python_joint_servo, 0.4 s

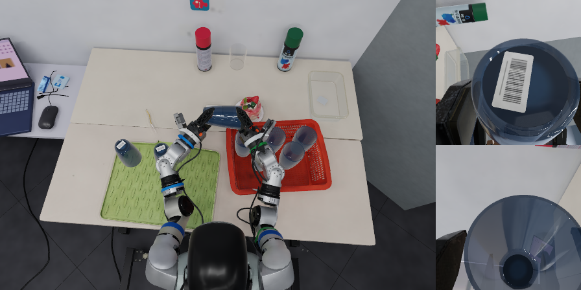R joints -55 -2 -28 22 89 42 -17, 463 -50 228, 85 51 11, 13 0 -99, 81. L joints -65 0 44 34 -69 59 8, 467 32 223, 77 -63 12, -14 1 99, 64. Camera 20 8 1015, 39 0 -92, 2 -100 0
right.servo_j([-0.960, -0.036, -0.492, 0.379, 1.550, 0.728, -0.296])
right.gripper.move(0.081)
left.servo_j([-1.136, -0.004, 0.774, 0.590, -1.211, 1.022, 0.147])
left.gripper.move(0.064)

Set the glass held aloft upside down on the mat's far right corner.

right.servo_j([-0.942, -0.212, -0.455, 0.404, 1.537, 0.889, -0.251])
right.gripper.move(0.082)
left.servo_j([-1.110, 0.193, 0.615, 0.629, -1.104, 1.148, -0.095])
left.gripper.move(0.048)
